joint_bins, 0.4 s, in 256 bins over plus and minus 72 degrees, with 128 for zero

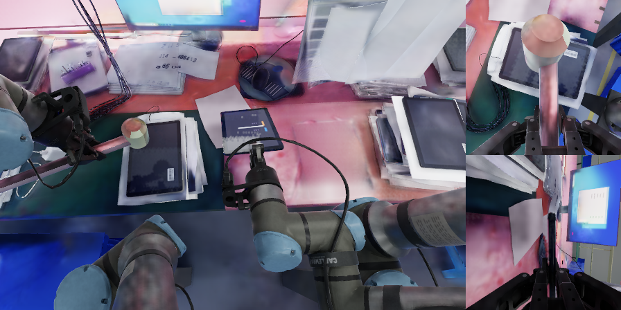R joints 4 -68 -155 -44 26 -5, 356 -43 181, 90 11 -43, 42 6 90, 10. L joints -48 -60 -126 -86 80 107, 319 350 226, 8 -18 -98, -91 -42 1, 30. Camera 66 -1 750, 42 2 -91, 1 -100 -2

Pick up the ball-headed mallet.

108 100 130 197 142 79 0 158 116 129 134 126 141 0
